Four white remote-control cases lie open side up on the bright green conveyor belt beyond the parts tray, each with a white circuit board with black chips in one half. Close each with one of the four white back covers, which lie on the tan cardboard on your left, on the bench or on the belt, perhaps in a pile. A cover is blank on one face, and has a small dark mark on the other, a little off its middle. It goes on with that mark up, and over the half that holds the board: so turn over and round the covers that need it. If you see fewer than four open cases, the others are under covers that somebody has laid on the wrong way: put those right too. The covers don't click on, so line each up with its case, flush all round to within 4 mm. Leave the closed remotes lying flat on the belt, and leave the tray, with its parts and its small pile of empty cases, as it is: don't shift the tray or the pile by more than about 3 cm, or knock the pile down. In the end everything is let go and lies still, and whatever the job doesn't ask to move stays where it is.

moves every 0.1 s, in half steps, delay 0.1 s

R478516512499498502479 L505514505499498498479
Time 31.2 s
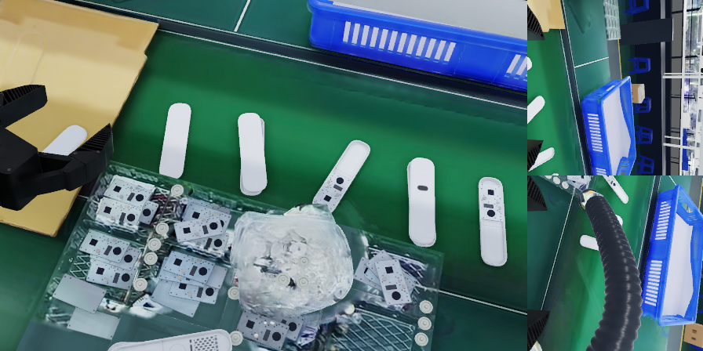C559 R597634280500561580600498502094e603630169 L448630352552526581584500446095e422661238

R459530523497496503479 L510528508501498496479
R443542527495492503482e517472493 L515538509498498494482
R441542526495492503491e521468494 L513540509498496492491
R441546518493492504500 L513532509498498494500e491500475
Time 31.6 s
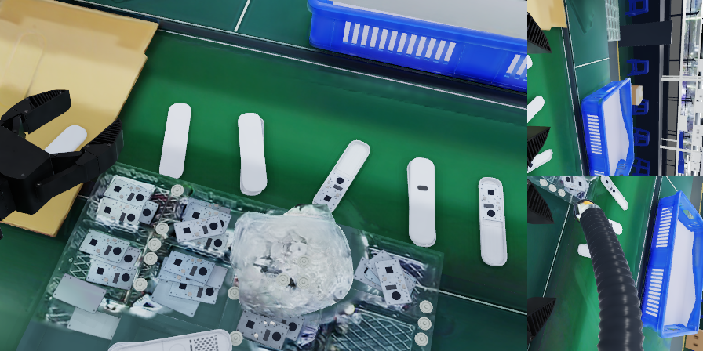C559 R590639285497561579600500504074e605628169 L450635353551523583585498448074e425662235

R440542516493492504500 L511536511497500495500e476496481
R436540517493490504500 L506538515497498497500
R434538515493490504500 L510542516497498495500
R457526509496494501500 L511528510e480496493
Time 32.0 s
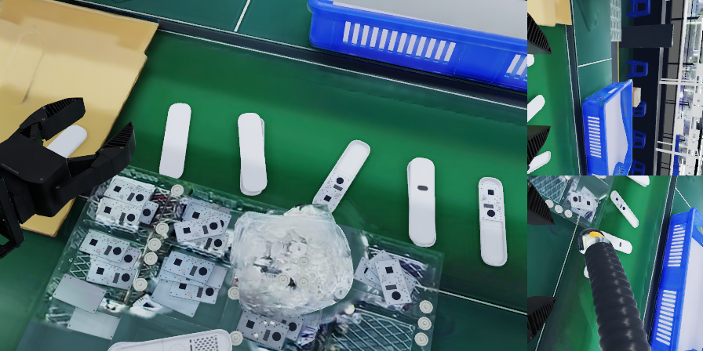C559 R578647289491565576600503509074e608625172 L452641356551522583586494449074e424662232

R454524506496492501500 L506528513495500497500e465494501
R440526508494490502500 L501536518491502498500
R429530504490488503500 L506542523491502496500
R453520502494492502500 L506524515
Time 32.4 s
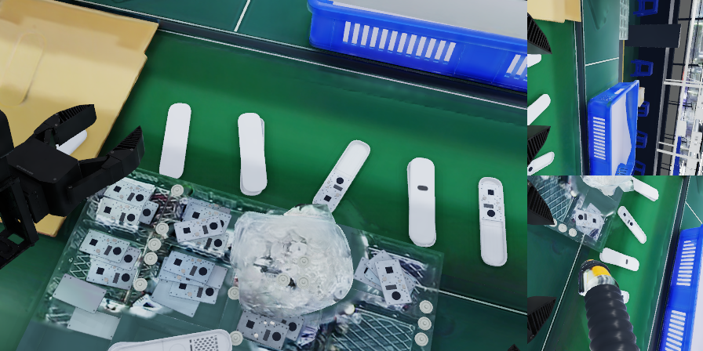C559 R567652291486567573599504515074e611623178 L452648360551525582586490450074e421661232

R453512502494490500500 L503518512491502498500e471492516
R437508504489484499500 L500518516487504497500e462488529
R425510505489480499500 L493522520485504498500
R454504506494488500500 L497514513491502498500
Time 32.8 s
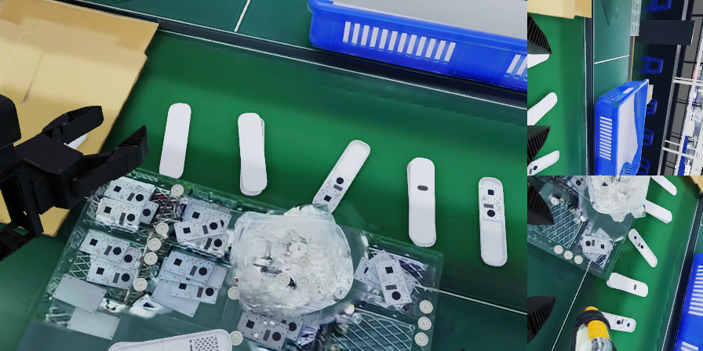C559 R555655291480572566597505523074e615620189 L453652363553530579585484449074e417660236

R454494512491486498500 L496508509491502498500
R446486523486480493500 L492508510485504500500
R447484526488480495500 L490504511486504502500e469482539
R464480545483482490500 L485498512486506504500e460476546
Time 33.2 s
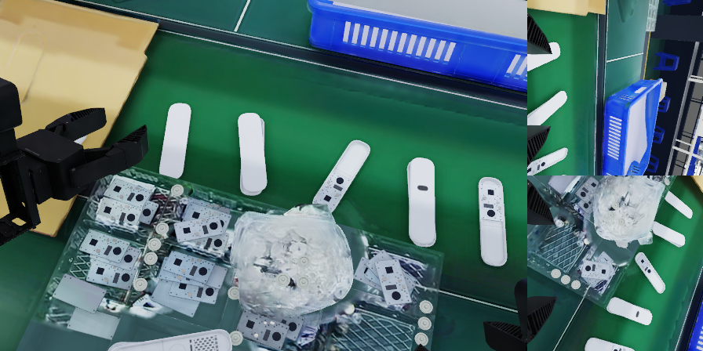C559 R545654293474578557594506534074e614622207 L452655364556536575583479448074e415658243

R474480557477482483500 L481504513483508507500
R486482549486488487500 L489498511489506505500
R502488545483494484500 L490498509489506507500
R509490551475496478500e477408601 L487504507484510510500
